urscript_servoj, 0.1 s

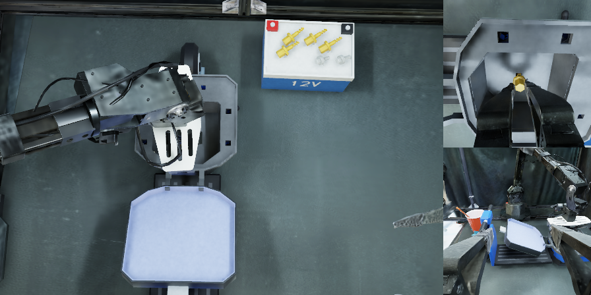R joints -1 -56 68 1 -15 -1, -1 -170 308, 1 100 4, 100 -1 1, 69. L joints 26 20 5 0 65 -159, 186 80 67, -1 1 -100, 100 7 0, 11. Camera 9 18 883, 19 1 -98, 2 -100 -1
servoj([-0.0206, -0.9782, 1.1880, 0.0171, -0.2661, -0.0146]) # right
rq_move(2) # right
servoj([0.4611, 0.3411, 0.0929, -0.0016, 1.1356, -2.7708]) # left
rq_move(215) # left

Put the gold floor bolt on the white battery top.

servoj([0.4595, 0.3272, 0.0928, 0.0003, 1.1411, -2.7785]) # left
rq_move(255) # left
